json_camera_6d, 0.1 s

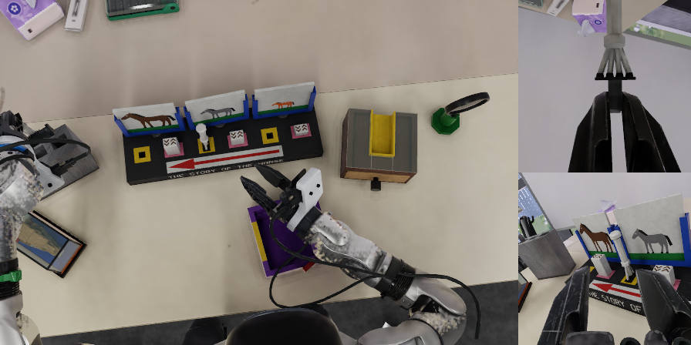R -10 3 858, -76 -63 19, 61 -56 56, 34. L -354 -77 728, -38 -57 73, -85 52 -3, 9. Camera 958, 0 -28 -96
{"right": {"position": [-0.010, 0.003, 0.858], "rotation": [0.248, -0.541, -0.804, 0.606, -0.561, 0.564], "gripper": 0.034}, "left": {"position": [-0.354, -0.077, 0.728], "rotation": [0.364, 0.632, 0.685, -0.852, 0.523, -0.029], "gripper": 0.009}}

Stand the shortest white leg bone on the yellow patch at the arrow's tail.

{"right": {"position": [0.001, 0.006, 0.820], "rotation": [0.426, -0.499, -0.755, 0.562, -0.508, 0.653], "gripper": 0.036}, "left": {"position": [-0.324, -0.078, 0.739], "rotation": [0.518, 0.632, 0.576, -0.825, 0.547, 0.142], "gripper": 0.000}}
